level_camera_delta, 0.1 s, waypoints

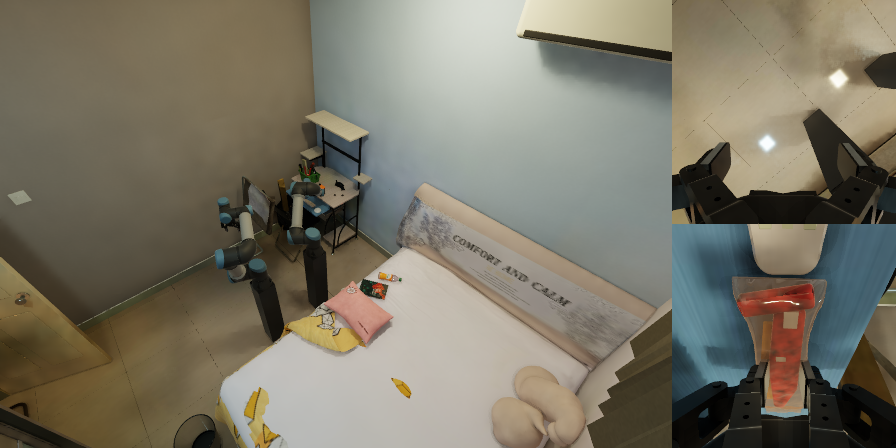R -402 1960 2627, -36 83 42, -76 -1 -65, 24. L -791 1614 1706, 1 100 3, 100 -1 -3, 85. Camera 2666, -1 67 74, 100 1 0

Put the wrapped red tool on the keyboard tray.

R498504502501500500532 L500500500
